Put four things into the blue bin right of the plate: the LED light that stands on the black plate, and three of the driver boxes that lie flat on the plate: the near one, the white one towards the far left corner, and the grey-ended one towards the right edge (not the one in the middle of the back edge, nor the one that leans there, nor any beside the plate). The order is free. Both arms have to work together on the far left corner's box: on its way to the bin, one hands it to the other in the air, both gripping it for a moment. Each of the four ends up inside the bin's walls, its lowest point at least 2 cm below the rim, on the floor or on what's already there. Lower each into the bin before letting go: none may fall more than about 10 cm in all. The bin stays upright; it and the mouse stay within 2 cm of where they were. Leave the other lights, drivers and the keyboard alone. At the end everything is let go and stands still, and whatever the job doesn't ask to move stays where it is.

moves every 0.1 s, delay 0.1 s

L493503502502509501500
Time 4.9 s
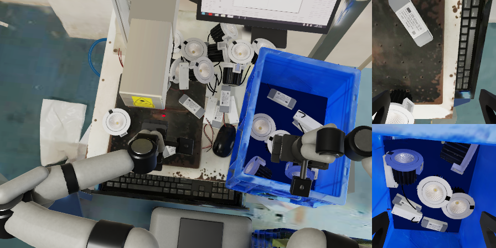C574 R571754298501600501401501516089e622692231 L479777308500600502487502401089e417689260

L487504505505517501500
L474508507507526503500
L467509510510533505500
L463510510510535507500e498479478
L465510511511536508500e500484484
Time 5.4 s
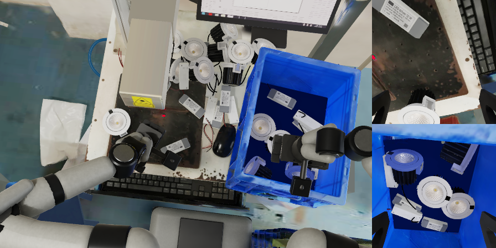C574 R571754298501600501401501516089e622692231 L468783309499599512441509420089e415684252

L467507516512536509500
L469507515511536509500
L468509512510535511500
L468510510509534512500
L477508508507526510500
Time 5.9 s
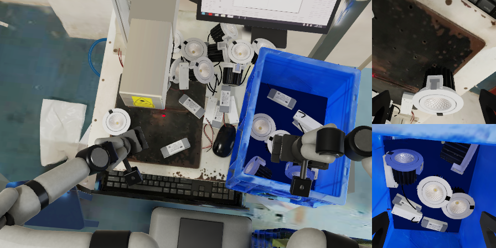C574 R571754298501600501401501516089e622692231 L452789315496595532403505474089e415680248

L483505507505519507500
L494502503503510503500
L498500503501503501500
L502498502
L502498502
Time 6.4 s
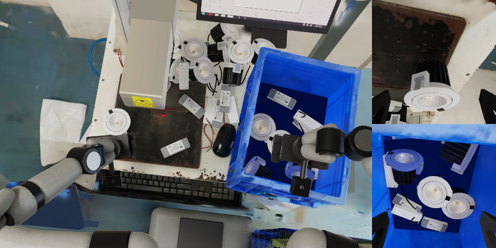C574 R571754298501600501401501516089e622692231 L447790316495593536400499490089e415681249

L501498502
L502498502
L502499502
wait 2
L501510508
L501522516
L502525523501500499500
L503521525
L501511527
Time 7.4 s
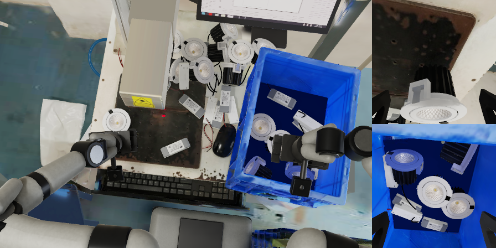C574 R571754298501600501401501516089e622692231 L448798324496593536400499491089e416687255

L500506526
L500504522
L500503521
L500503515
L500502510
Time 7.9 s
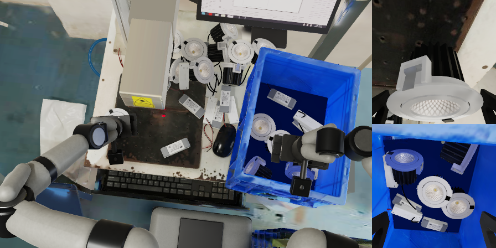C574 R571754298501600501401501516089e622692231 L447799336495592538400499491089e418692261

L501502503499500499460
L501501501499499500460
L501501500500499500460
L501501500500500500460
L501501500500500500460
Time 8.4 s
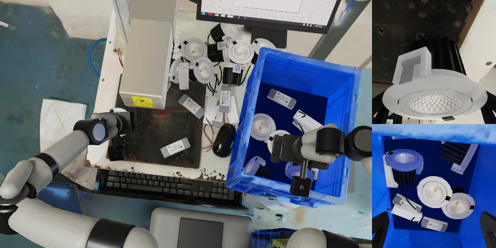C574 R571754298501600501401501516089e622692231 L447800336496593537400499491088e419691262

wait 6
L501487493
L502474486
L513456482
L520446481502499501490
R513497495500501499500e497478492 L537444482
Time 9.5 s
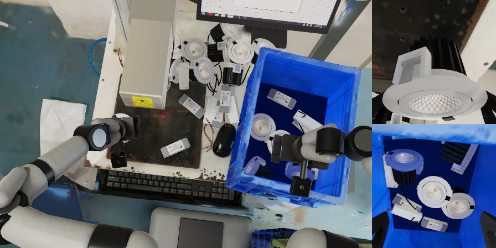C574 R571754298501600501401501516089e621689229 L454788327497593535400500491088e417685257

R526494491499502497500e495465485 L543448484503500499490
R548488486499504494500 L546452483
R559484484499505493500 L546453482
R564485479498506492500 L547453484502500500490
R562485479498506492500 L550454486
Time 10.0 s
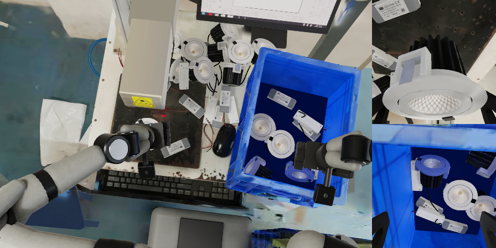C574 R591750290507600498403507521089e618673221 L478766317499593536400502492088e418676252

R548489482499504494500 L554457491502503500490
R536491487499503496500 L559458497502505500490
R517495493 L562463504501505500490e525491536
R507498497 L565468507501506500490e533492542
L566471518502508501490
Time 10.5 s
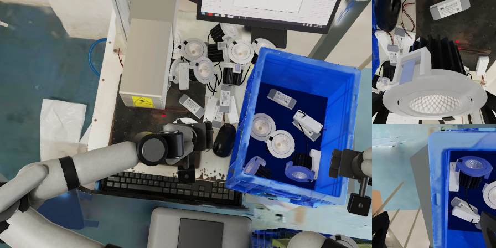C574 R605746285513599496404513526089e613664215 L507749315502593535400502498088e427674264

L566476520501509501490
L565482524500509502490
L565487524499510502490
L566488527499510501490
L566488526499510501490
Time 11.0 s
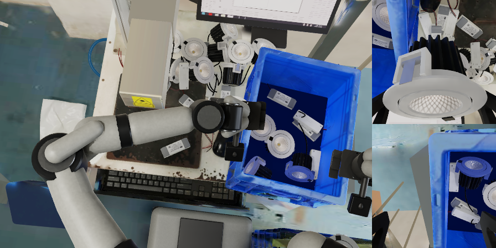C574 R605746285513599496404513525089e613664215 L538740328505594535401500513088e451678284

L566491525500510501490
Re502505498 L566494524500510501490
Re502505498 L563508524500508501490
R500499503 L560520524500506500490e571516503
R499499502 L547542517500502498490e555523500
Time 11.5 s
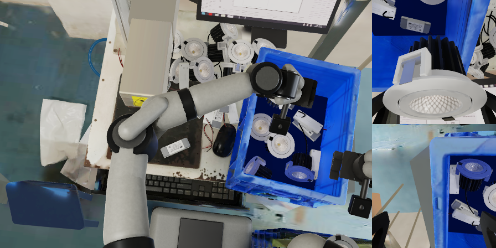C574 R606746285512599496404513526089e613664214 L568743343506594534403498525088e479687293

L537554511501499496490
L520564505501496496490
L506569505500493497490
L501562503500494497490
L500556504501494497490
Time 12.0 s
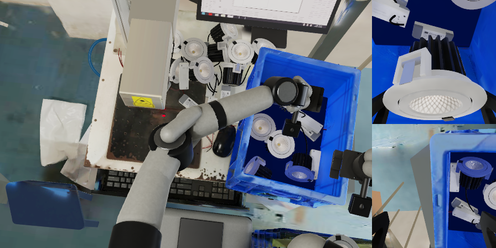C574 R606746285513599496404513526089e613664215 L576774346508593535402502519088e494701293

L503546502501497497490
L503542500
L501536501
L502531501
L503520500
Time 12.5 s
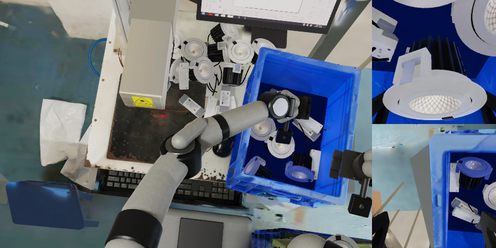C574 R606746285513599496404513526089e613664214 L577794347510593536401504516088e499711290

L503511500
L502502502501500500514
L501499502
L499498503
L498498503
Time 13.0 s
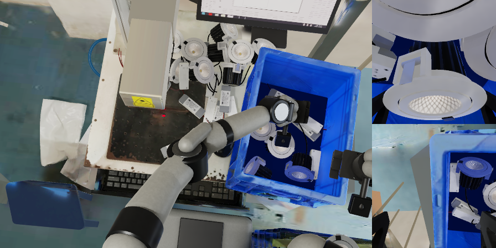C574 R606746285513599496404513526089e613664214 L578798345510593536401504516089e502713289

L498498503
L498499504
L499499503
L499499502
L499499502
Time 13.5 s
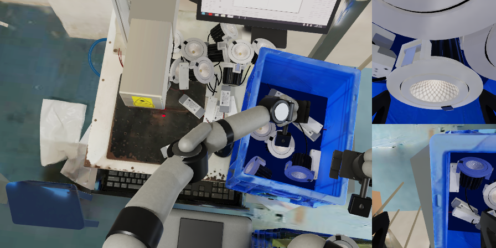C574 R606746285513599496404513526089e613664214 L577797346510593536401504516089e501712289

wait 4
L499486500
L499472500
L501450497
L501440492500501502500
L498434488501502503500
L496435484501502504500
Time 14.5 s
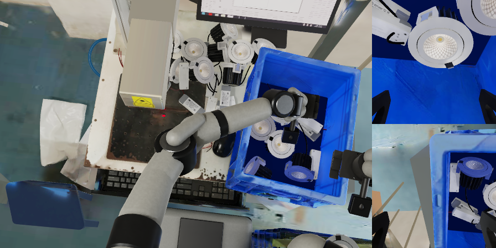C574 R606746285513599496404513526089e613664214 L579774342510593536402503518089e492703292

L483440480501500503500
L470445478501499503500
L450464478500498502500
L438479480499497501500
R488503509501507502475 L430496480498496500500
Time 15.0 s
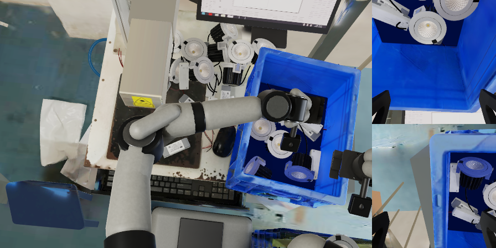C574 R606746285513599496404513526089e614666215 L565749330509593536402502518089e472689292

R475506517502513504475 L428505481498496500500
R455510529503521508487 L430508481498496499500
R444513535503525510500 L432507480498496498500
R438511539502528512500 L432507480498496498500
R439508540501528512500 L432506480498496498500
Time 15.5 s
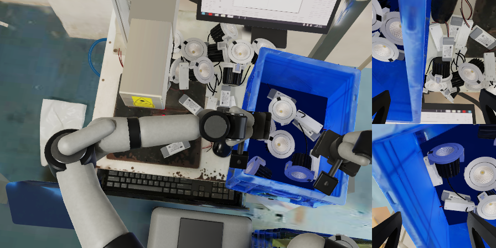C574 R588751299502600498421503561064e617676223 L531753320508594534401504512089e443681281

R439504543500528511500 L432506481498496498500
R438501544499528511500e498542547 L432506479498496498500
R437497545497527512500e488535553 L432507480498496498500e466476440
R441491549497527510500 L432507480498496498500e474476437
R443489553498529508500 L432506489499495498500
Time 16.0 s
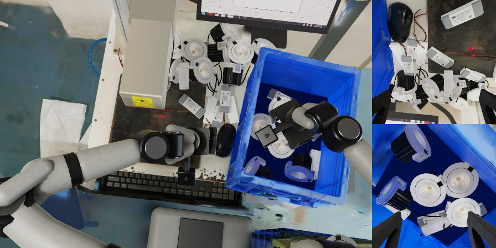C574 R560752321484599497463497593064e615695245 L498757310509595531400508505089e423673258

R439498546496529509500 L433508494498495498500
R439512540493529508500e455519558 L434514504496494498500
R440521538492529506500e448515554 L434517513495493499500
R443530534492528503500 L440521523495493499500
R443537527492526502500 L447522531495493498500
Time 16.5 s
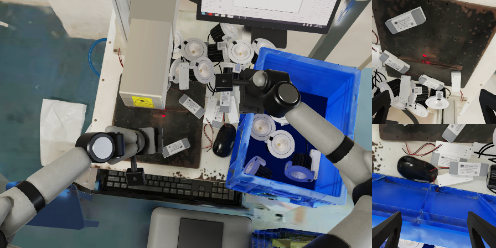C574 R534760341473596496516508598064e594708270 L465763315508596528401510495089e418670244

R449549518492525500500 L455524539494493498500
R454557512492524499500 L462526541494494498500
R458560507492522498500 L468526542494494498500
R460558507492521498500 L470527540493494498500
R468543506495517498500 L479522531495496498500
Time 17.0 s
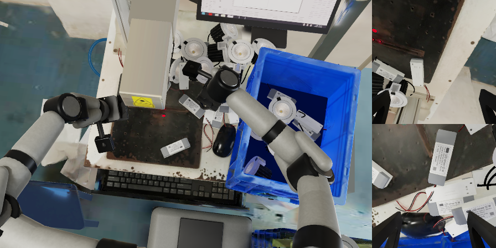C574 R514787349476597494554519582064e567721282 L442772338505597522402510480089e420678257

R474531503496512499500 L489518521496497498500
R484514502498506500500 L499511507497500499500
R495505501 L502508501
R500500502 L505503497
R503501503 L503502497
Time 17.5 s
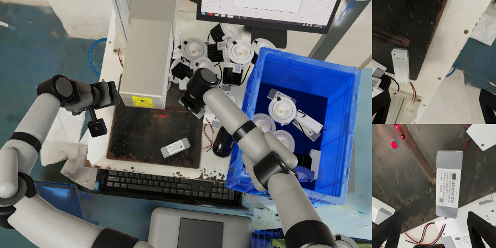C574 R507795348476597491563523574064e552725284 L438776344505598520403510477089e422683265

R502500503 L503502497
R502500503 L503503497
R502500502 L503502498
L502501498
hold
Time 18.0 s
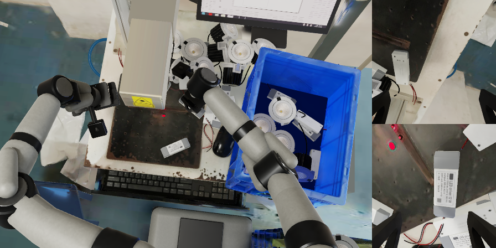C574 R508795349476597492563522574064e552725283 L438777344506598519403510478089e422684265

hold
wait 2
R499507502505500496500
R497514504510501491500
R494523501510501491500
R491527499508500493500
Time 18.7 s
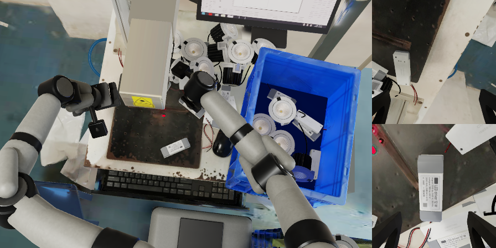C574 R508799352486599504566506575064e550728282 L438777344506598519403510478089e422684265

R493526499504500496500
R494524499
R497517499
R497511499
R496504499500500500460
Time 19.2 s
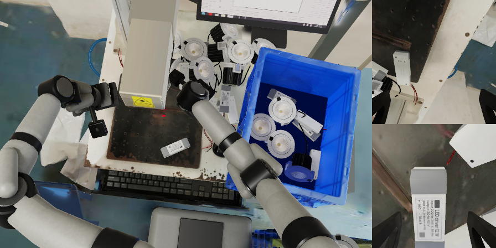C574 R506809353489599508566501575064e545733280 L438777344506598519403510478089e422684265

R498501499500500500460
R499501498500500500460
R500501498500500500470
R499502497499500500473
R500502498499500500473
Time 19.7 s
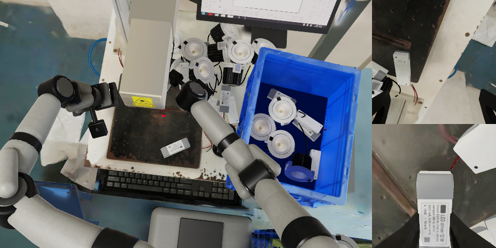C574 R505809353489599509566501576028e544733280 L438777344506598519403510478089e422684265

R500501499500500500473
R501501498
hold
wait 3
R501486499500499503490
R501471499501498507490
